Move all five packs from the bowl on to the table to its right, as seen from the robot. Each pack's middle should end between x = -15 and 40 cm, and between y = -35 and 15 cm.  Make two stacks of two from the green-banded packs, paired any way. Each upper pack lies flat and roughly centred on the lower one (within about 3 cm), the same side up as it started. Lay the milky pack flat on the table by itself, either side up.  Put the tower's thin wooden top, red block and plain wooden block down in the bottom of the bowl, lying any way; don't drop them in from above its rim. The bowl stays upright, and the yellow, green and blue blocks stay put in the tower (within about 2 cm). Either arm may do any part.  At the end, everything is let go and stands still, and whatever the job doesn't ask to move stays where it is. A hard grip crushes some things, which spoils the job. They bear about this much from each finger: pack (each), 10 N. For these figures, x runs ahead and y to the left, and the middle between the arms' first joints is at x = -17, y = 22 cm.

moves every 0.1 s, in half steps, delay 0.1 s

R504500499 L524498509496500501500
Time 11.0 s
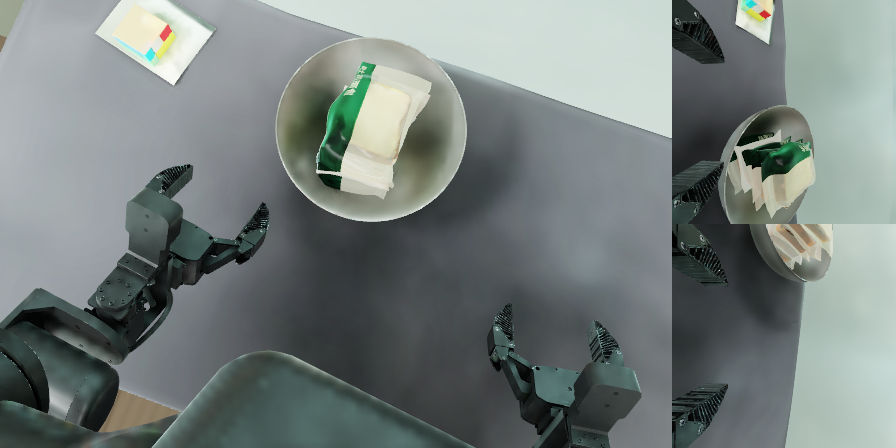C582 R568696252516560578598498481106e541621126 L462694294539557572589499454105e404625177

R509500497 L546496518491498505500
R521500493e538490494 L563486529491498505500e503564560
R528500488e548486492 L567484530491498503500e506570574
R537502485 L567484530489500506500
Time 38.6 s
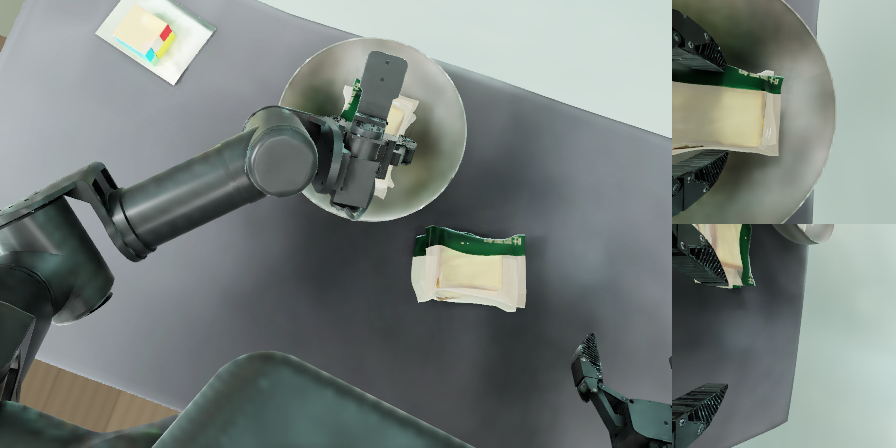C582 R594696243516560578598498481106e555615123 L511717318514588545595500470084e425649261

L500500500500500500495
L500500500500500500495
L500500500500500500495
L500500500500500500495
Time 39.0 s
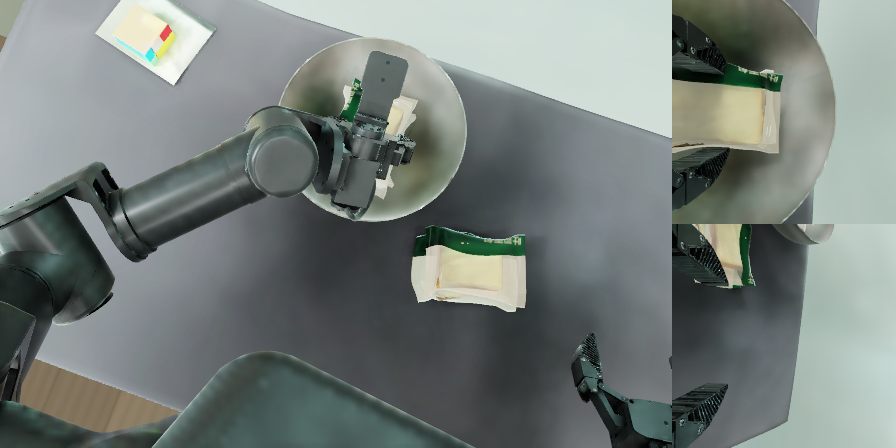C582 R594696243516560578598498481106e555615123 L511717318514588545595500470079e426649261

L500500500500500500495
L500500500500500500495
L500500500500500500508
L500482500
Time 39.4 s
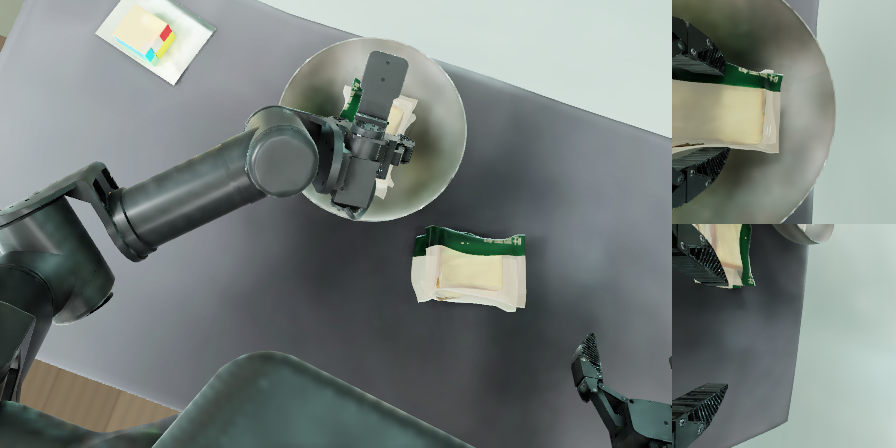C582 R594696243516560578598498481106e555615123 L511717318514588545595500470077e426649261

L500466500
L501444504
L500434506
L503456508
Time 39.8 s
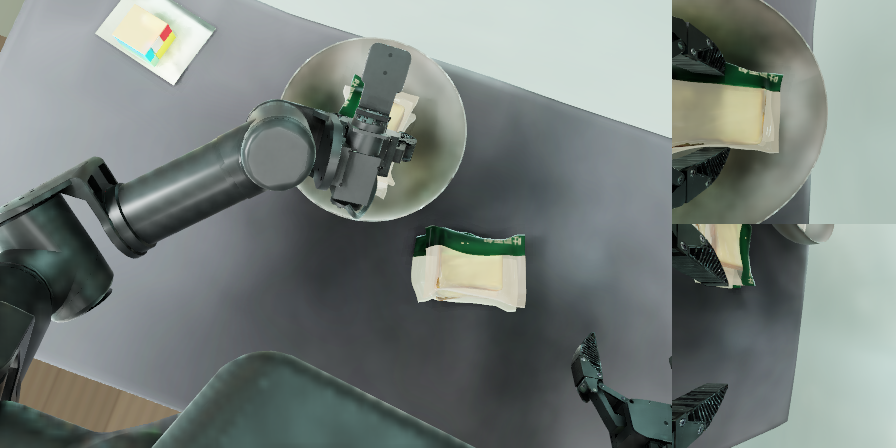C582 R594696243516560578598498481106e555615123 L511709317513589544595501470077e425649262

L502484506e504504494
Le503504490
hold
hold
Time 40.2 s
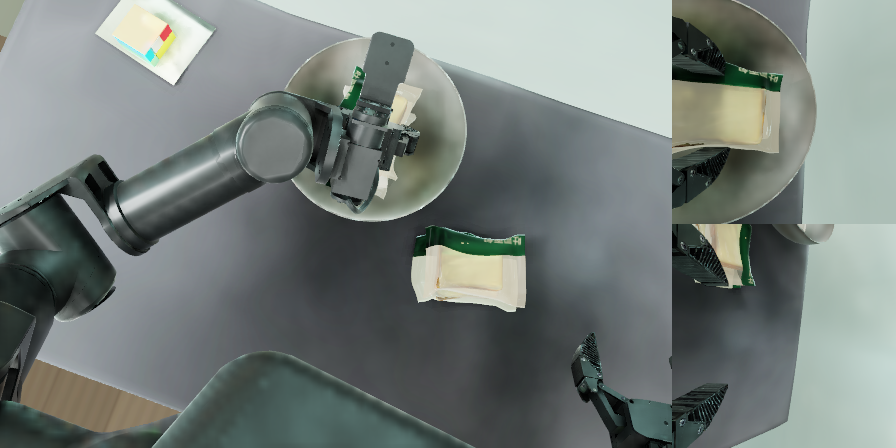C582 R594696243516560578598498481106e555615123 L511705318514588545595500470077e426649262

hold
L505488477500508500500
L508478455500516500500
L514476440500524500500
L512476437500526500500
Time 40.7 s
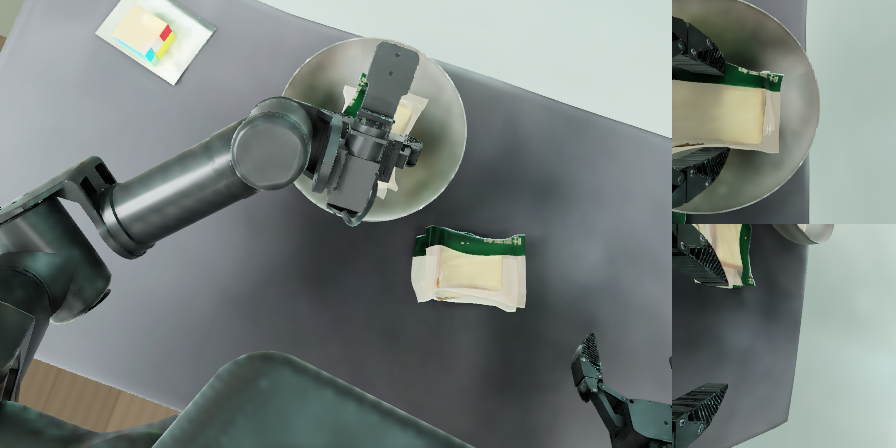C582 R594696243516560578598498481106e555615123 L512702312517588544593500463077e424649261

L514480436500530500500
L514488434500534500500
L514494434500536500500
L515498438500536500500
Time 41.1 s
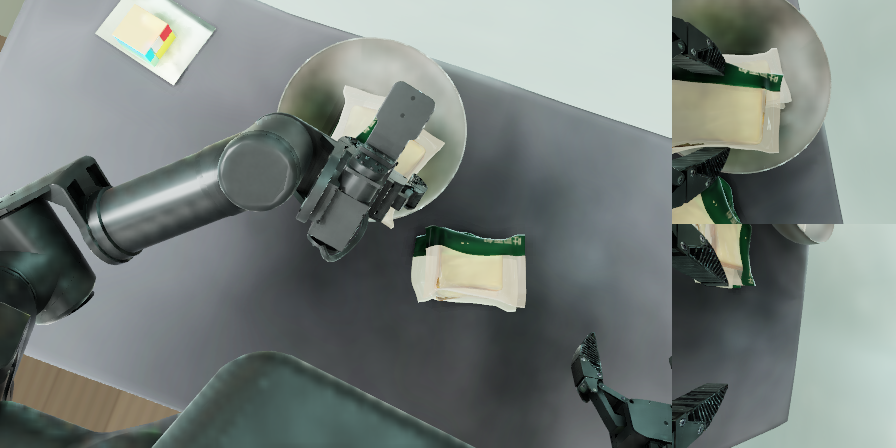C582 R594696243516560578598498481106e555615123 L515699299526588538582500443077e421648262

L514498440500538500500
L512498443500538500500
L511498446502536499500
L511500446502536499500
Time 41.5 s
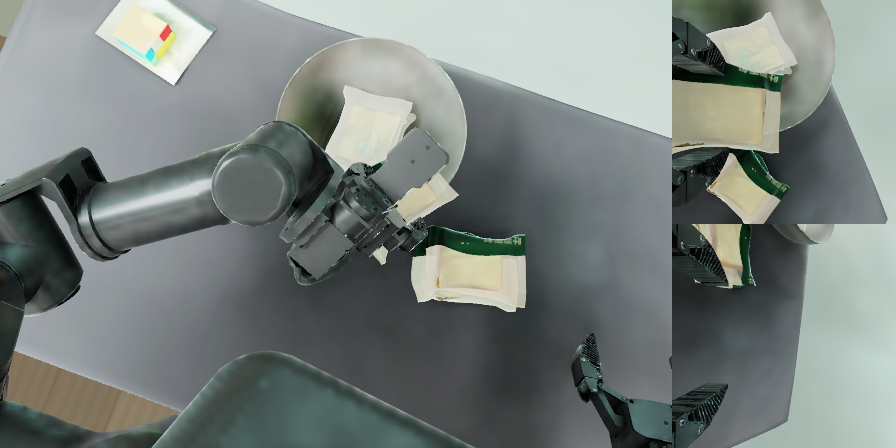C582 R594696243516560578598498481106e555615123 L518699286536588530564500423077e418646264

L511500444500536500500
L511498446500536500500
L513500445503536501500
L513502445503536501500
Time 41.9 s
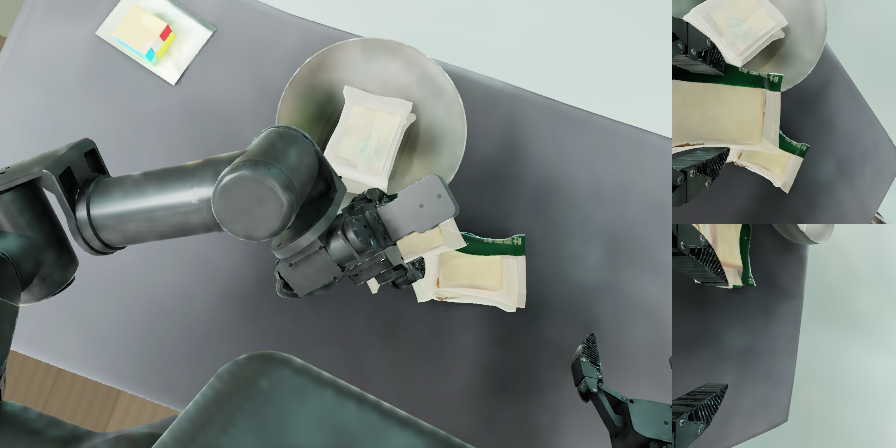C582 R594696243516560578598498481106e555615123 L520699274543588519541500409077e418644267

L515506438500538500500
L513512439500536500500
L514524440500532500500e511486526
L512534443500530500500e512484528
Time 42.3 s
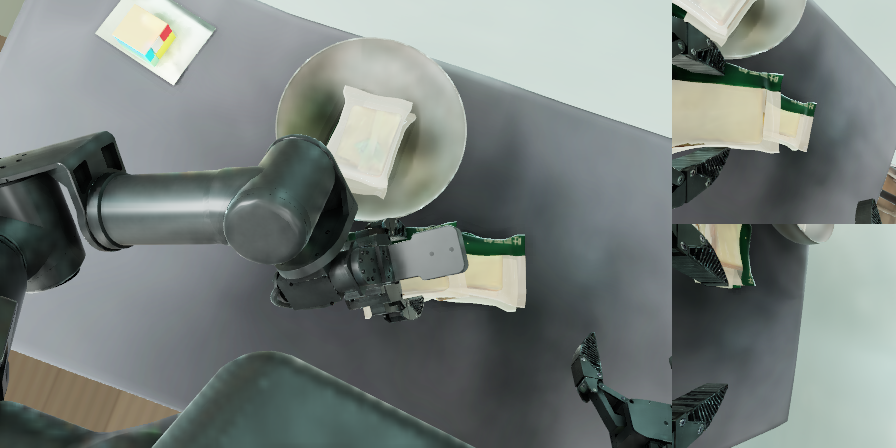C582 R594696243516560578598498481106e555615123 L523701262546588508517500401077e421643270

L507540447503526501500
L507542445501524502500
L510542442498520501500
L509542446500514500500
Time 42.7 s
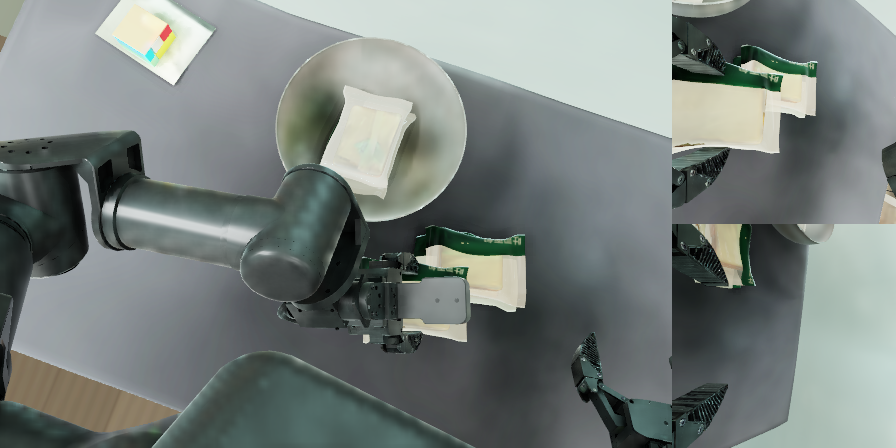C582 R594696243516560578598498481106e555615123 L526709251547588500498500400077e424642272

L509544444500508500500
L509546444498506501500
L504558456
L503564472
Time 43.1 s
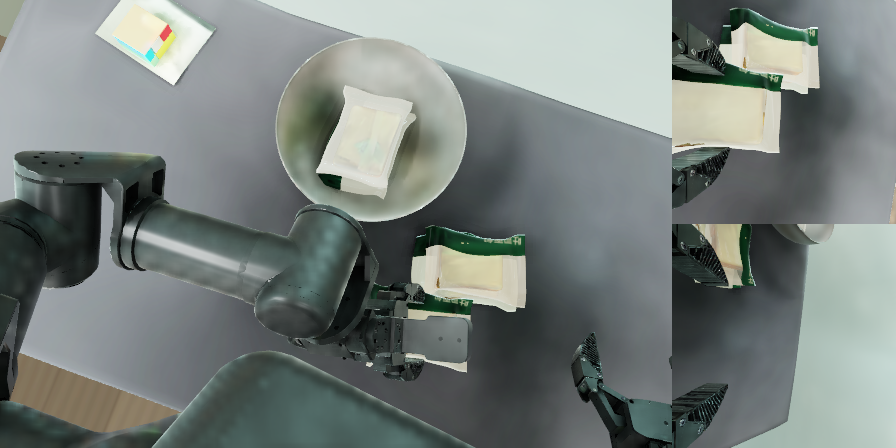C582 R594696243516560578598498481106e555615123 L528718241547588497493500400077e427644270

L497542484
L497536491
L501540497
L497542499
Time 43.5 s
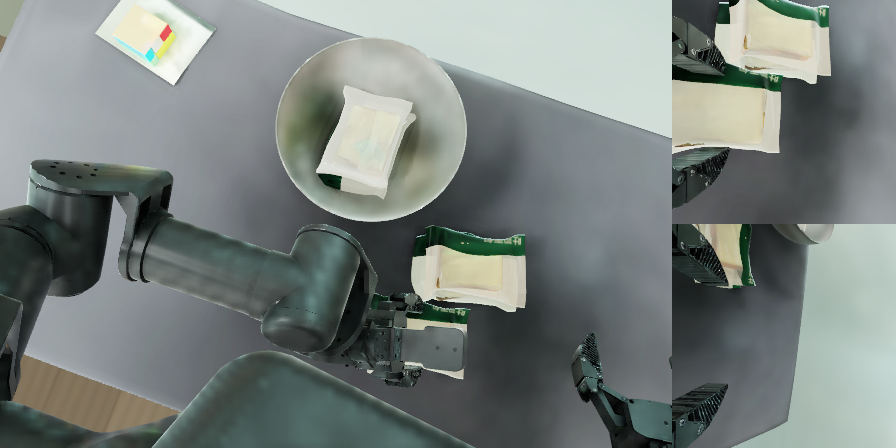C582 R594696243516560578598498481106e555615123 L528727239547588497492500400077e428646268

L499526496
L499520496
L501522496
L499522498
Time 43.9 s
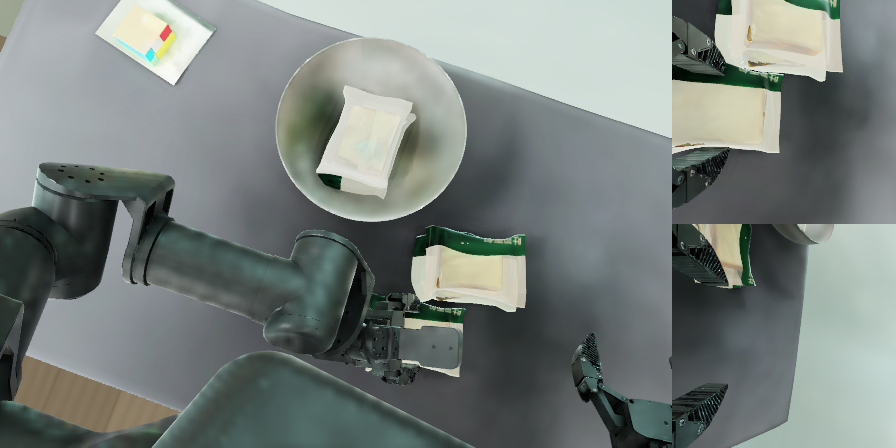C582 R594696243516560578598498481106e555615123 L528733239547588497492500400077e429646267

L499518498
L499516498
L499514496
L499514496
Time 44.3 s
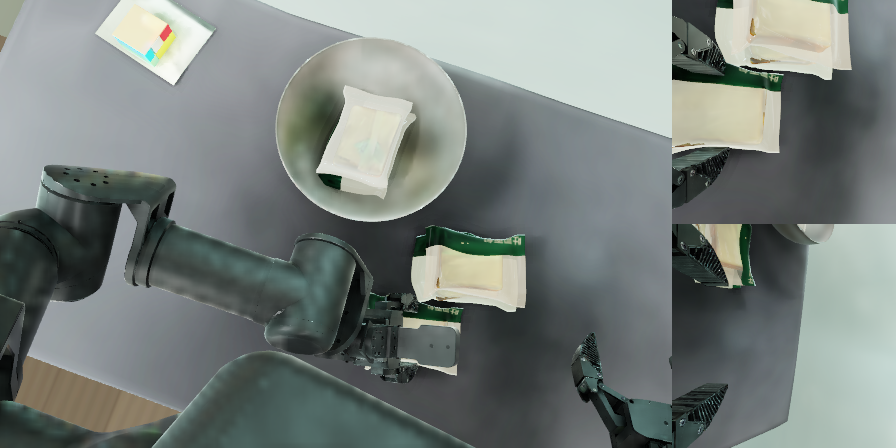C582 R594696243516560578598498481106e555615123 L528736239547588497492500400077e429647266

L501512497
L501506497500500500523e499506490
L501502497500500500523e497506491
L499500496498500501518
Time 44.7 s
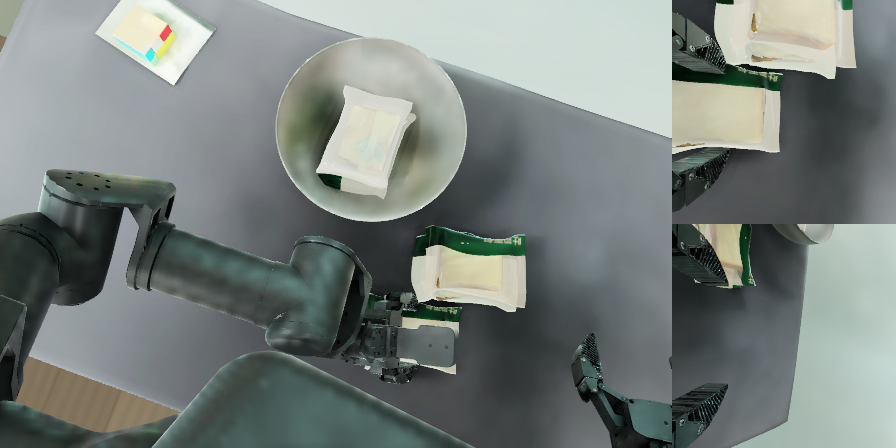C582 R594696243516560578598498481106e555615123 L528738239547588497492500400087e429647266

L499500498500500500508
hold
hold
hold
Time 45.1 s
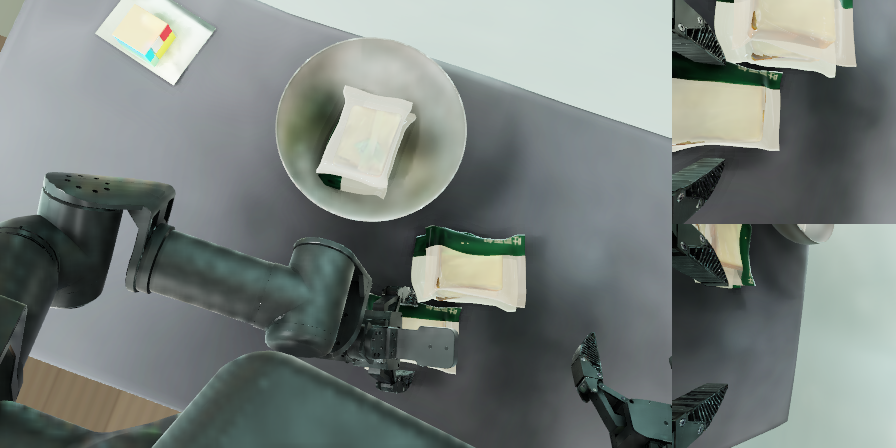C582 R594696243516560578598498481106e555615123 L528738238547588497492500400101e429647265

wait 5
L499462504
L499422509500498500500
L499406540499486498500
L493412566499474498500
L486426578501466497500
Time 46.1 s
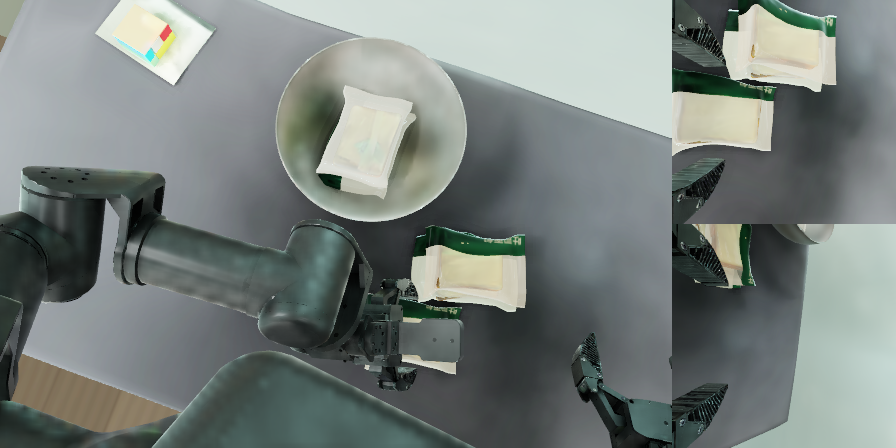C582 R594696243516560578598498481106e555615123 L526724243546589500499500400101e426646266

L487436574499464498500
L484446566500464500500e478512465
L488448563499464498500e485516463
L489454554497462499500
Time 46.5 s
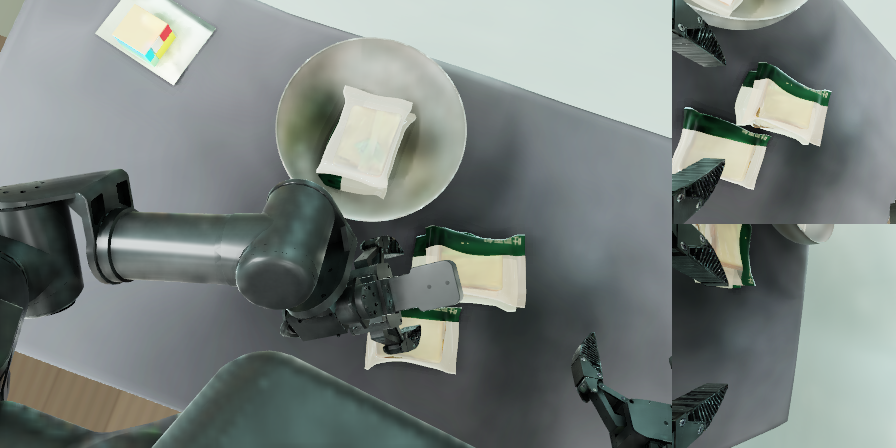C582 R594696243516560578598498481106e555615123 L523711258545589512524501403101e420647262

L488458559499462498500
L488470553497464499500
L487480555499462498500
L488492553499462498500
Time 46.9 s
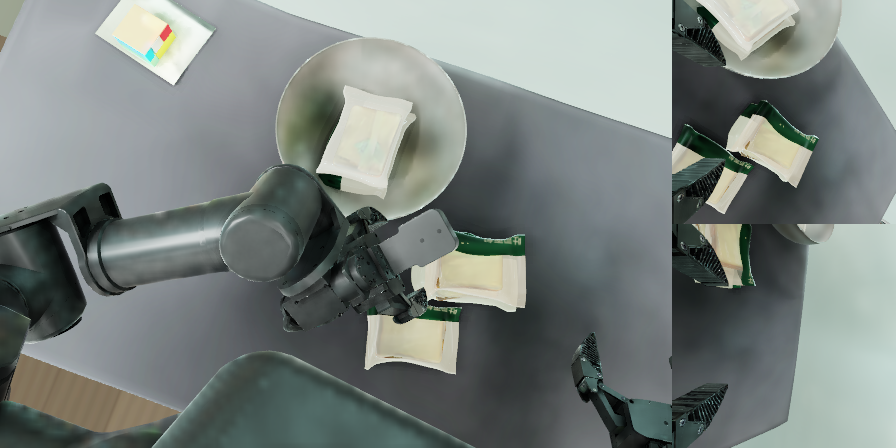C582 R594696243516560578598498481106e555615123 L520703270540588524550501413101e419650256

L488498551498464501500
L488500553498464501500
L489502554497464499500
L484504554497462499500
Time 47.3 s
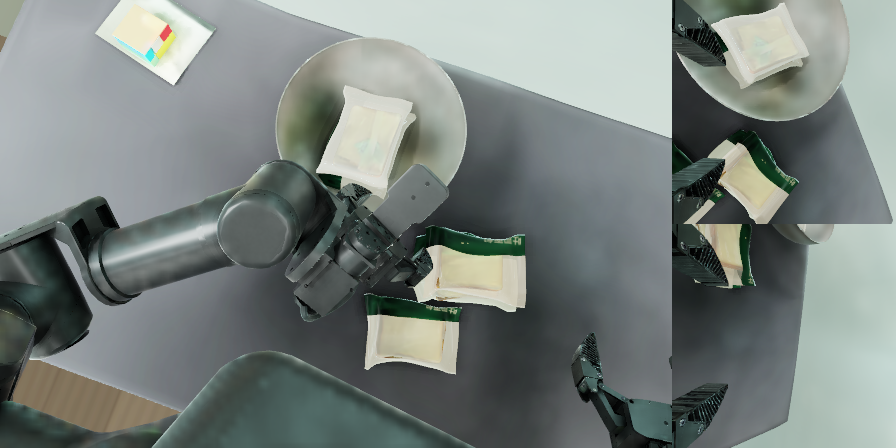C582 R594696243516560578598498481106e555615123 L518702281533588534571501430101e420651252

L483502556500462500500
L484504560500464500500
L484506565498466501500
L484516565498468501500
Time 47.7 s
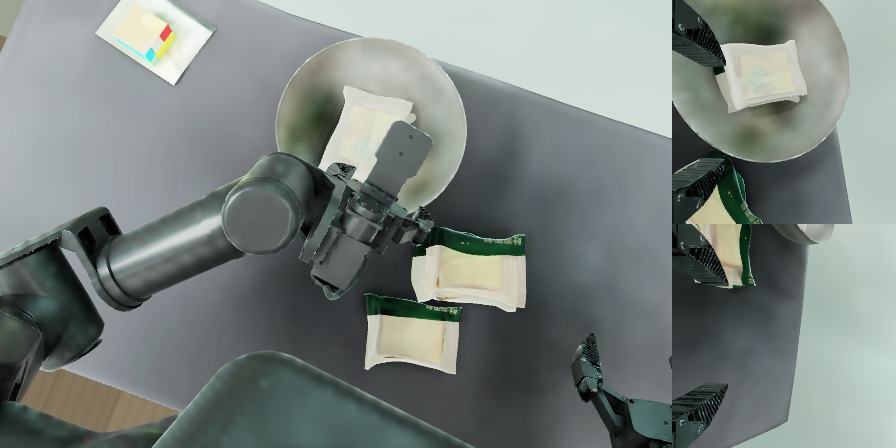C582 R594696243516560578598498481106e555615123 L514703293523588541587500451101e422653250

L487524561499472498500
L491516535499486498500
L493516528500492500500
L494522534500494500500
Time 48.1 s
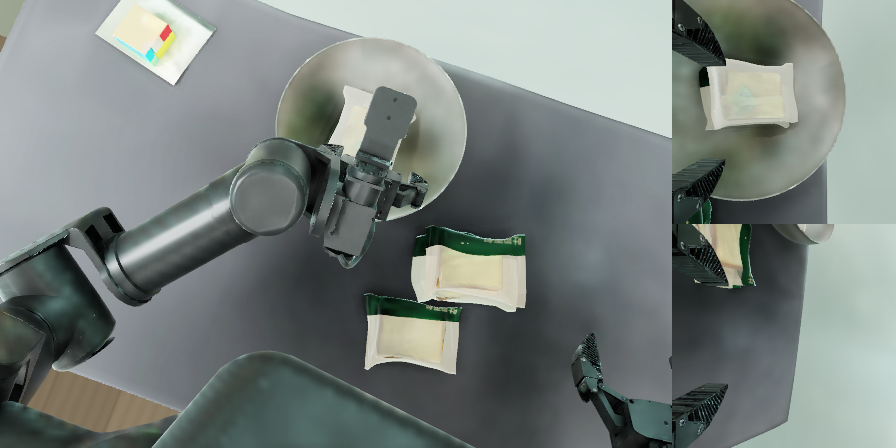C582 R594696243516560578598498481106e555615123 L512707303517588544593500465101e425653250

L491522537500492500500
L493512523
L496510518
L498510518
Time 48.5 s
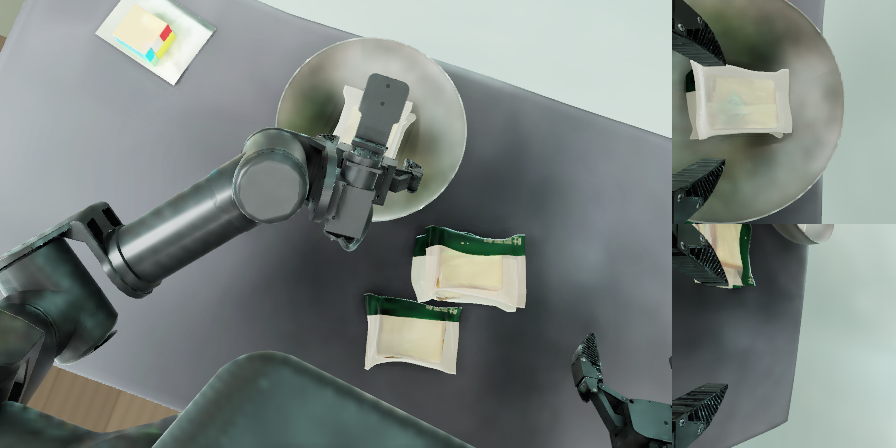C582 R594696243516560578598498481106e555615123 L510710308515589544595500468101e425653251

L494510521
L497508516
L497508516
L497508516
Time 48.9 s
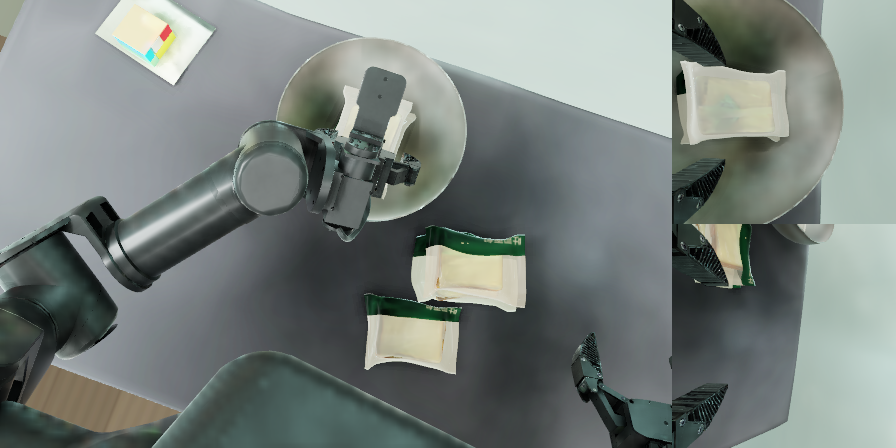C582 R594696243516560578598498481106e555615123 L510713311515589544595500468101e425652253

L495508516
L496506512
L498502507
L499500504
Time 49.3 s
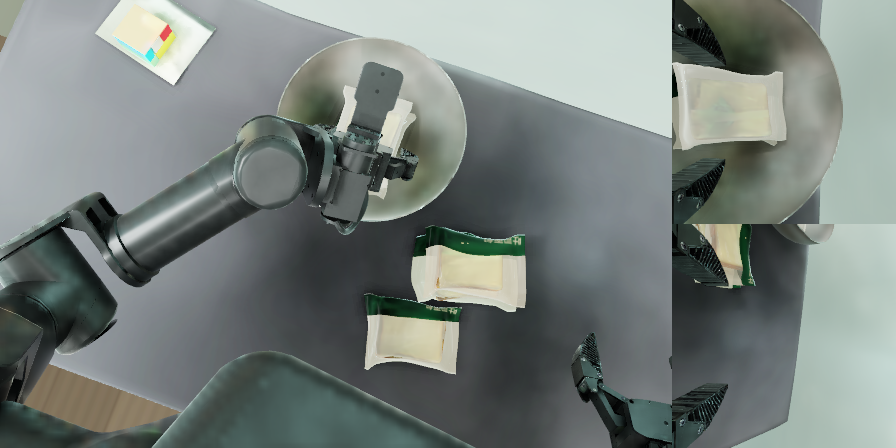C582 R594696243516560578598498481106e555615123 L509714313515589544595500468101e425652254

L499498504
hold
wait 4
L502516506500498500495
L504532513500498500495
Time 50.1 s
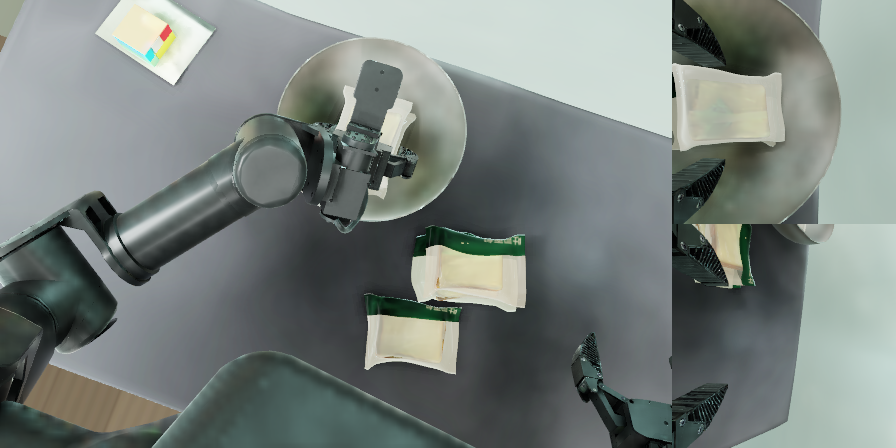C582 R594696243516560578598498481106e555615123 L509714314515588544595500469100e425652254

L506538513500500500495
L507538515500500500495
L505536515501500502495
L507534515501500502495
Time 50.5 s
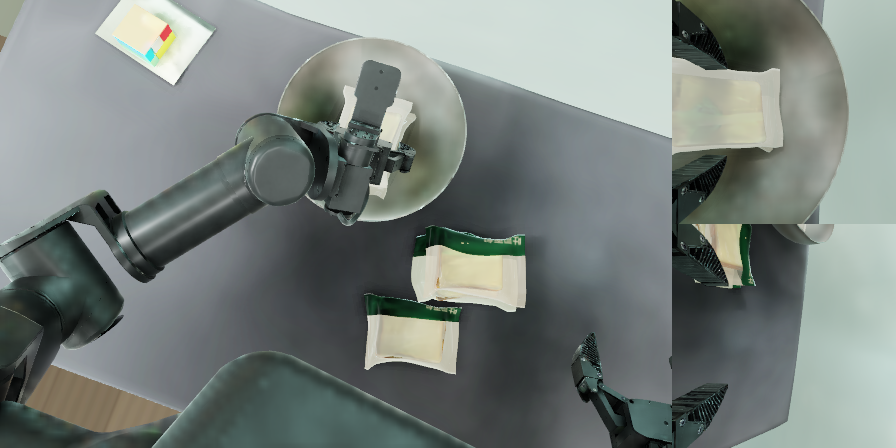C582 R594696243516560578598498481106e555615123 L510722318515588545595500469094e427652255

L506518506500502500495
L503504501500502500495
L500500500500500500495
L501500497500500500495
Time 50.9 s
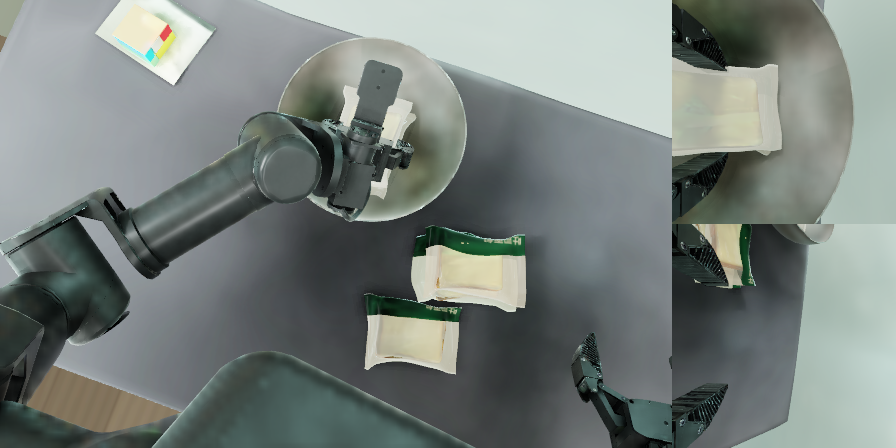C582 R594696243516560578598498481106e555615123 L511725319515588545595500469089e429652256

L501500497500500500495
L501500497500500500495
L501500497500500500495
L501500497500500500495
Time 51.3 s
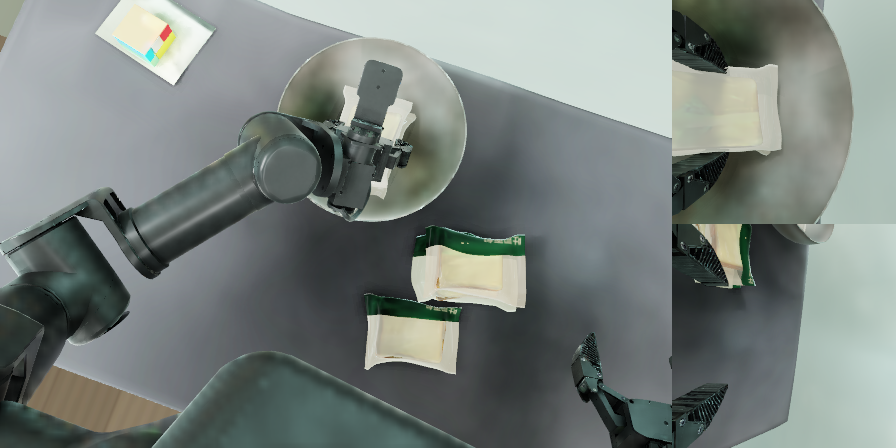C582 R594696243516560578598498481106e555615123 L511725319515588545595500469083e429652256

L500500500500500500495
L500500500500500500495
L500500500500500500495
L500500500500500500495
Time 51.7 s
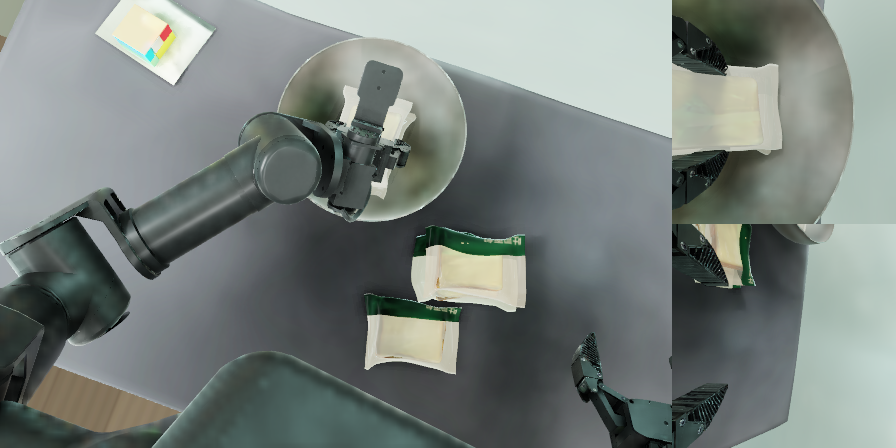C582 R594696243516560578598498481106e555615123 L511725319515588545595500469078e429652256

L500500500500500500495
hold
L500484500500500500508
L500466500
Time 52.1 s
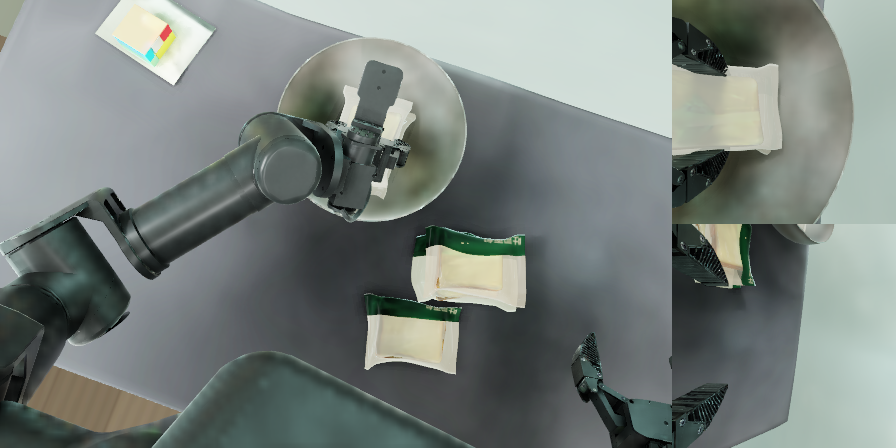C582 R594696243516560578598498481106e555615123 L511725319515588545595500469077e429652256

L501446502
L499436504e491492516
L500458506e492494515
L501484508
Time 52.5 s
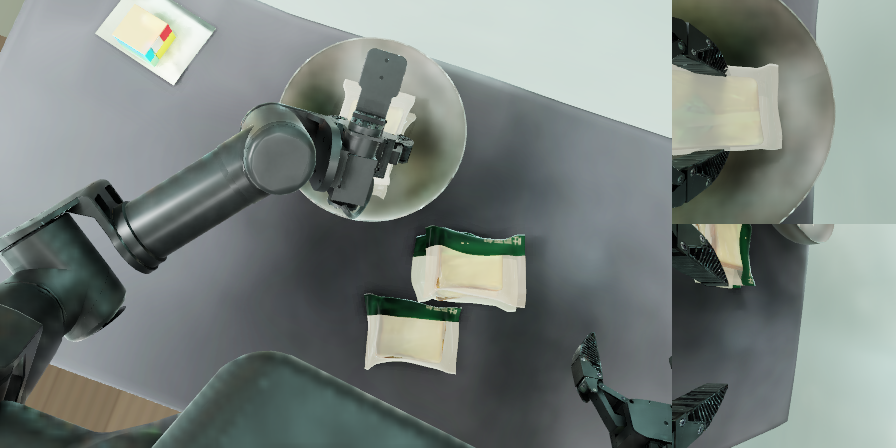C582 R594696243516560578598498481106e555615123 L511715318515588544595500469077e428651257

hold
hold
L502470482500504500500
L507440464500508500500
L516430446499516498500
